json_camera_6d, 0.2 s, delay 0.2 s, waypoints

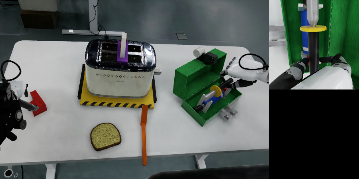R 344 -22 843, -26 48 84, -57 -78 27, 18, tips 19 132 183, 23 171 204, 3 129 154, -17 138 147, -37 148 142. L -346 45 731, 12 45 88, -65 -64 42, 57, tips -31 93 197, -34 181 206, -4 124 152, 14 136 145, 32 148 139. Camera 690, 12 -63 -77
{"right": {"position": [0.344, -0.022, 0.843], "rotation": [-0.780, 0.406, -0.477, -0.568, -0.778, 0.267], "gripper": 0.018, "thumb": [0.019, 0.132, 0.183], "index": [0.023, 0.171, 0.204], "middle": [0.003, 0.129, 0.154], "ring": [-0.017, 0.138, 0.147], "little": [-0.037, 0.148, 0.142]}, "left": {"position": [-0.346, 0.045, 0.731], "rotation": [-0.751, 0.623, -0.217, -0.649, -0.637, 0.416], "gripper": 0.057, "thumb": [-0.031, 0.093, 0.197], "index": [-0.034, 0.181, 0.206], "middle": [-0.004, 0.124, 0.152], "ring": [0.014, 0.136, 0.145], "little": [0.032, 0.148, 0.139]}}

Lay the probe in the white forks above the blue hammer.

{"right": {"position": [0.341, -0.008, 0.856], "rotation": [-0.776, 0.413, -0.476, -0.574, -0.775, 0.265], "gripper": 0.000, "thumb": [0.019, 0.132, 0.183], "index": [0.023, 0.171, 0.204], "middle": [0.003, 0.129, 0.154], "ring": [-0.017, 0.138, 0.147], "little": [-0.037, 0.148, 0.142]}, "left": {"position": [-0.348, 0.061, 0.751], "rotation": [-0.754, 0.619, -0.219, -0.646, -0.636, 0.422], "gripper": 0.055, "thumb": [-0.031, 0.093, 0.197], "index": [-0.034, 0.182, 0.206], "middle": [-0.004, 0.124, 0.152], "ring": [0.014, 0.136, 0.145], "little": [0.032, 0.148, 0.139]}}
